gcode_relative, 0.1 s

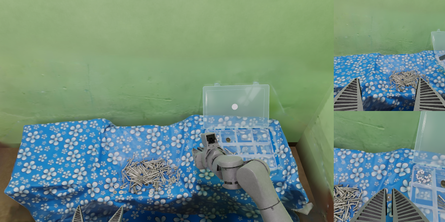R 622 -65 141, 68 21 -70, 26 -96 -4, 11. L 329 259 260, 92 0 -40, -1 -100 -2, 119. Camera -11 41 1098, 66 1 -75, 0 -100 -2

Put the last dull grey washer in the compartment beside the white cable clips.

T1 G91 G1 X8.2 Y-14.5 Z0.4 A-0.7 B0.2 C0.1 S5.9
